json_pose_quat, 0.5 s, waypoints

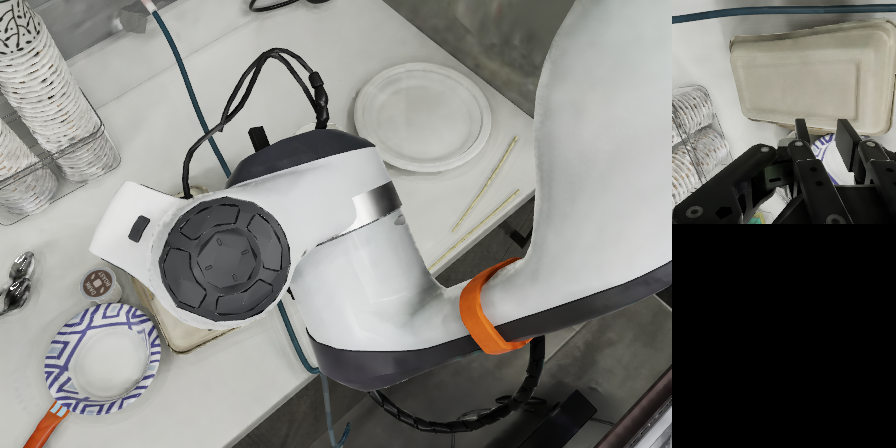R 539 368 195, 49 -1 -87, -84 28 -47, 27. Camera 238 399 777, 37 -28 -89, -62 -78 -1
{"arm": {"position": [0.539, 0.368, 0.195], "rotation": [0.197, -0.577, 0.777, -0.155], "gripper": 0.027}}

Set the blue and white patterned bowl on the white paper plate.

{"arm": {"position": [0.508, 0.456, 0.164], "rotation": [0.296, -0.638, 0.670, -0.237], "gripper": 0.028}}
